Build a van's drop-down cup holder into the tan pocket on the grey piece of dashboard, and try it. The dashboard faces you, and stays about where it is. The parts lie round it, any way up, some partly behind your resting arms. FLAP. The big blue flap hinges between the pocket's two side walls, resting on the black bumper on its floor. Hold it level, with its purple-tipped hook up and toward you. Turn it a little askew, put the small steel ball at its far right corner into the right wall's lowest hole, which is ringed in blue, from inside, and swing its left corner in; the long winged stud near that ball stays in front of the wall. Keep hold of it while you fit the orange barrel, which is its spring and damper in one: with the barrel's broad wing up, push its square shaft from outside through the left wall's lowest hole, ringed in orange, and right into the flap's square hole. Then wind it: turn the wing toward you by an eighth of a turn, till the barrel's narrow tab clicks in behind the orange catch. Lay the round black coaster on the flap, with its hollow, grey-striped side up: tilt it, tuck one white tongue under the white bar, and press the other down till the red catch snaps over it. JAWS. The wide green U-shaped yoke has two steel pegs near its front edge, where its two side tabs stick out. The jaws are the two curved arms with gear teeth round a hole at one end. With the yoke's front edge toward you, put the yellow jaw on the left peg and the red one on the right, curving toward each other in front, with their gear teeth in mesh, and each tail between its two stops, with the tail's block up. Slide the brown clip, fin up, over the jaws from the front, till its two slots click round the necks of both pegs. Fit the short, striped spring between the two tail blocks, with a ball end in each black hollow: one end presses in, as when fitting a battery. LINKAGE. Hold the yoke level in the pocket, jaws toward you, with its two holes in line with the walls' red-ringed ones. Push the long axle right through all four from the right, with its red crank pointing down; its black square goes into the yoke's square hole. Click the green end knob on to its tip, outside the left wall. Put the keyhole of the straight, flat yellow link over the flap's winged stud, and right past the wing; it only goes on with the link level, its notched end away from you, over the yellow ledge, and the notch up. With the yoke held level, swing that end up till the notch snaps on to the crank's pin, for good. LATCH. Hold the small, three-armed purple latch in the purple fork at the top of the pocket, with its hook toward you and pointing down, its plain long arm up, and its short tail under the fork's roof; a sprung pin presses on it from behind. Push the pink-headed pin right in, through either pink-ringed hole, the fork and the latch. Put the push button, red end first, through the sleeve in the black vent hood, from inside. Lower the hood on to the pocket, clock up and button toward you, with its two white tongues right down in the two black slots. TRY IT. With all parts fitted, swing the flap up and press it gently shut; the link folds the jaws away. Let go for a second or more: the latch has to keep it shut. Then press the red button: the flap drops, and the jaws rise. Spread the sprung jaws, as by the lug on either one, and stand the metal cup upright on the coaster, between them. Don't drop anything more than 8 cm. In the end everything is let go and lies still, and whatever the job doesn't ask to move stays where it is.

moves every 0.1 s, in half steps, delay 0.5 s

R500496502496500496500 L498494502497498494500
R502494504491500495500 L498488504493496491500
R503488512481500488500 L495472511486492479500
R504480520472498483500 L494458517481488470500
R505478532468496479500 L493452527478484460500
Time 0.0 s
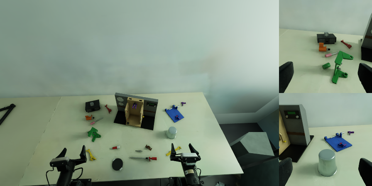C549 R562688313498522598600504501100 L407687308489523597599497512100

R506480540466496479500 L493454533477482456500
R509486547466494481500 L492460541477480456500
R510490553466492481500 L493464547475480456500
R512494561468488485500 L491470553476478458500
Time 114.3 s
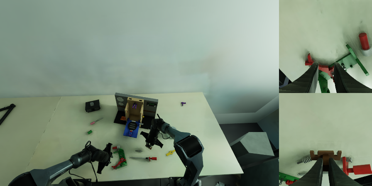C549 R516722321480594471583500445008 L453720300523597510525484596024

R500496502 L458494504502450484500
L458496504500450484500
L458496504500450484500
L458496504500450484500
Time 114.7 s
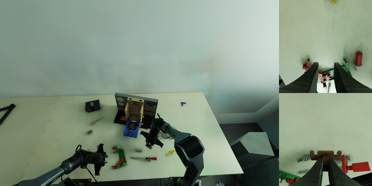C549 R517721321481594471583500445008 L445720300528594518492484598024

L474496503501466488500
L488496501501484494500
L496496500502494498500
L498496502
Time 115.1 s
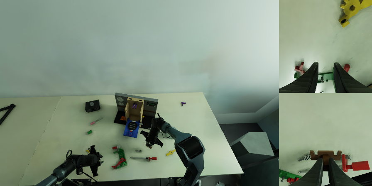C549 R517720321481594471583500445008 L438720300529592526464486592024

L498496502
L498496502
L498496502
hold
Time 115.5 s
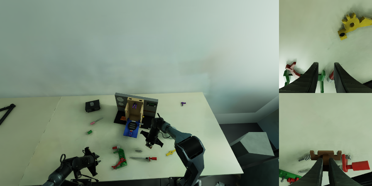C549 R517720321481594471583500445008 L435720300530591530451488586024

hold
hold
hold
L500500500500508502500
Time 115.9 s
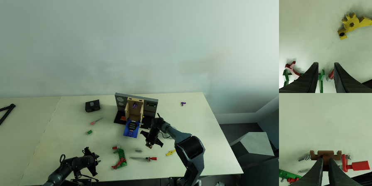C549 R517720321481594471583500445008 L435720300530590531449488585024

L502500500500514504500
L504500500503526510500
L506498501503536514500
L504498504506546516500
L504500502504550518500
L506500501504552518500
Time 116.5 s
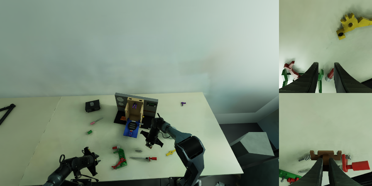C549 R517720321481594471583500445008 L434720300529590531451487586024

L504500502504552518500
L504502502504554518500
L504502502504554516500
L504502502502554516500
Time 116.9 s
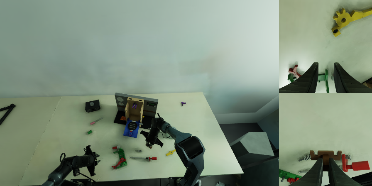C549 R517720321481594472583500445008 L435719300529592528470481594024

L504502502502554516500
L502502502502554516500
L502504502504554516500
L502504502501554514500
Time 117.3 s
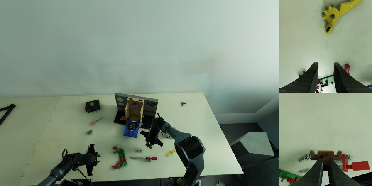C549 R517720321481594472583500445008 L435719301527594522498477597024

L502502502501554514500
L502502502501554514500
L502502502501554514500
L502504502501554512500
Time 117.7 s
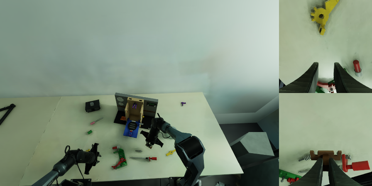C549 R517720321481594472583500445008 L435720301524596515527478594024

L502504504501554512500
L500502504499556512500
L498502504499556512500
L498502504499556512500
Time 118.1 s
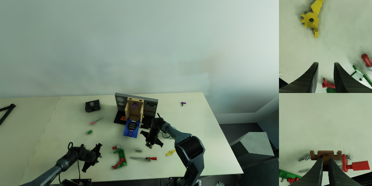C549 R517720321481594472583500445008 L435720301520597510553481582024

L498502504499554510500
L496502504497554510500
L494502503497554510500
L492500503497556510500
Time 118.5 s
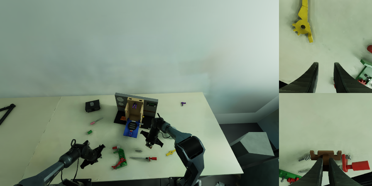C549 R517720321481594472583500445008 L435721302516599505576485564024

L492500503497556508500
L490498503495556509500
L490498503495554509500
L488498505493554509500
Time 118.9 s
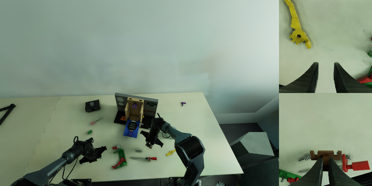C549 R517720321481594472583500445008 L434721302511599500591490540024

L486498505493554509500
L486498503493554507500
L486498503493554507500
L484498506491554507500
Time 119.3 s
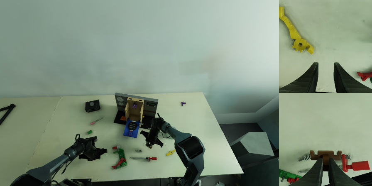C549 R517720321481594472583500445008 L432720303507600496599494516024

L484496506491552507500
L484496506491552507500
L484496506488552505500
L488498503490542505500
